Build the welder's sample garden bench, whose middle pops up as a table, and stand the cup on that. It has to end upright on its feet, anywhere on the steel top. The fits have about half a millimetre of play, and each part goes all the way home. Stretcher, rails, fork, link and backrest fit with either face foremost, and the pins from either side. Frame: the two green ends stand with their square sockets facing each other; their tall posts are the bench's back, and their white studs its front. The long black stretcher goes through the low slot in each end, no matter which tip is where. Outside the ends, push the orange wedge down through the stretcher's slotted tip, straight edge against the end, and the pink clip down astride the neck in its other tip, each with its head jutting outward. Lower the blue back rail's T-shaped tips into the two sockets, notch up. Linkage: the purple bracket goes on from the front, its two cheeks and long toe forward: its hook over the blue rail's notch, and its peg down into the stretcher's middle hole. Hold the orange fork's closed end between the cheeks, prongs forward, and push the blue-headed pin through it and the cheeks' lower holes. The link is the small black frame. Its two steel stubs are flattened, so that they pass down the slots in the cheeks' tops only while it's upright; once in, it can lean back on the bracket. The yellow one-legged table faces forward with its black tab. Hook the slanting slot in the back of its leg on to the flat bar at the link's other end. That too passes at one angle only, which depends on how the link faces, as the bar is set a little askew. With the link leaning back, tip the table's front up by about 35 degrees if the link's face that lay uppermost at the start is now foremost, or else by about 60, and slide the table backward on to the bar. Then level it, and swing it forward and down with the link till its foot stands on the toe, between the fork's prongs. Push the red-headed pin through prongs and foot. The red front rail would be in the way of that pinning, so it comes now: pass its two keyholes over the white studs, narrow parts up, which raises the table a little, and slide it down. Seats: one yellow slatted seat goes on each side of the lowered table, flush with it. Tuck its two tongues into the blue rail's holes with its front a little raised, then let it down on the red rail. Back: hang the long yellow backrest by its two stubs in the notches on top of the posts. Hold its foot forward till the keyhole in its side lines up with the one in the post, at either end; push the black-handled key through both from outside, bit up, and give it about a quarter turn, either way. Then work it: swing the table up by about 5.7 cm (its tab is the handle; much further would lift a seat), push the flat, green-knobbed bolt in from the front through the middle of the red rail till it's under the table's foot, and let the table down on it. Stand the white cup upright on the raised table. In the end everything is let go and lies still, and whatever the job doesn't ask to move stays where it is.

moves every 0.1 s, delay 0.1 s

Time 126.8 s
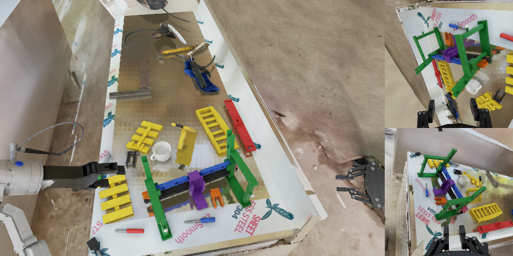C547 R576616318413540528509457590017e648608224 L457613320567563539432573500061e394589221

R501515499
R500513500
R500512500
R501510500
R501508500
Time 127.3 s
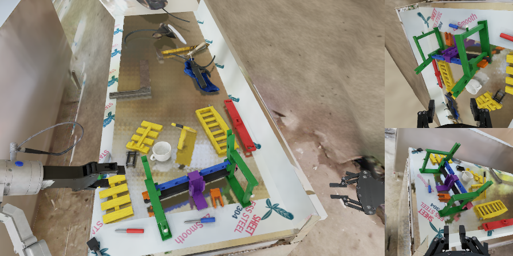C547 R575623318413540527509458590017e648607223 L457613320567563539432573500061e394589221

R501508500
R501508500
R501508500
R501505500
R501502500
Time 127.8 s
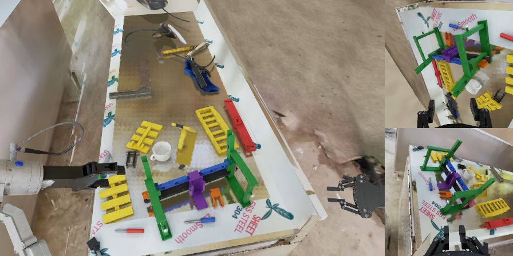C547 R575626318413540527509458590017e648607222 L457613320567563539432573500061e394589221

hold
hold
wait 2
L507498501498497498460
L514496501496493495460
L521498500493489494472
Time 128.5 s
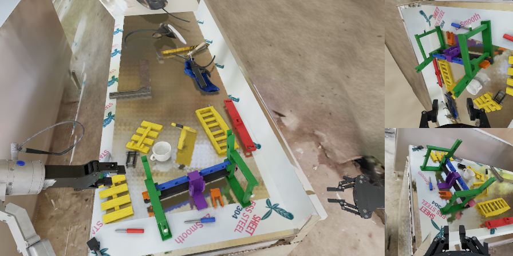C547 R576627318413540528509458590017e648607222 L458613320567562540433574497050e394589221

L526501500490487494491
L531507499487484494500
L535511498484482494500
L539519496480480496500
L541525497477479499500
